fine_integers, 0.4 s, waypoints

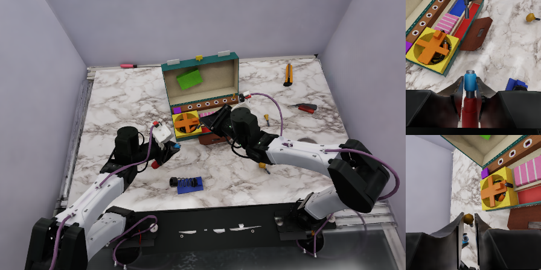R 326 16 173, 79 52 -31, 6 -57 -82, 17. L 252 131 122, 49 -80 -35, -85 -52 1, 19. Camera -127 40 890, 48 -1 -88, -5 -100 -2
32572,1552,17301,-19715,4508,-10151,1681,25167,13081,12185,19196,-10624,13268,1918

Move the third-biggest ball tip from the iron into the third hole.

33882,-611,17243,-20039,1559,-12157,0,22208,17464,6779,20615,-12026,11521,8
